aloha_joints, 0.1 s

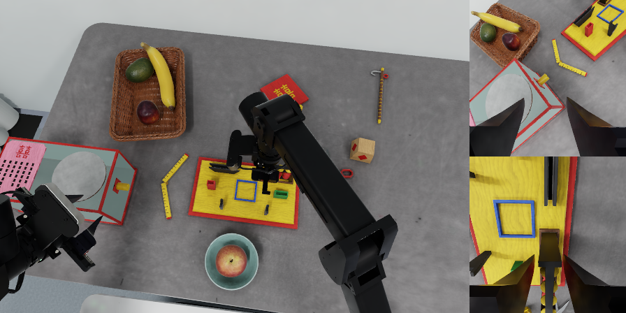R joints 33 145 141 -85 1 -56, 408 -43 69, -1 0 -100, 100 -1 -1, 34. L joints 8 48 53 -56 16 49, 234 288 211, 62 -18 -76, -60 -73 -32, 49. Camera 144 5 765, 38 4 -92, 11 -99 0
[0.144, 0.833, 0.920, -0.982, 0.285, 0.853, 0.56, 0.581, 2.525, 2.455, -1.485, 0.011, -0.983, 0.38]

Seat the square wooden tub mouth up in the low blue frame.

[0.144, 0.833, 0.920, -0.982, 0.285, 0.853, 0.57, 0.565, 2.419, 2.400, -1.488, 0.038, -0.990, 0.84]
